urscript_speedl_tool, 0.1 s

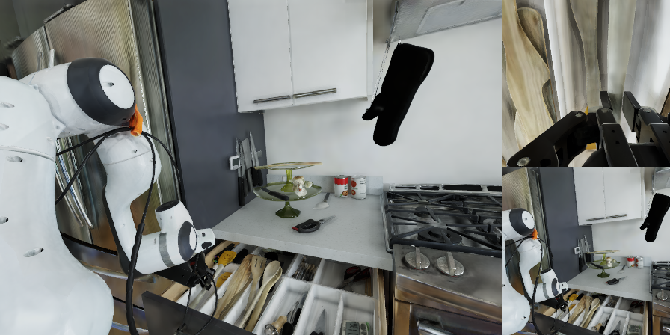R -205 522 701, 15 95 26, -87 0 49, 15. Camera 416, -2 17 98, 100 9 0

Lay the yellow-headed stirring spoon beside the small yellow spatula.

speedl(in_tool([-0.002, -0.003, 0.022, -0.01, 0.15, 0.00]), a=5)
rq_move(254)
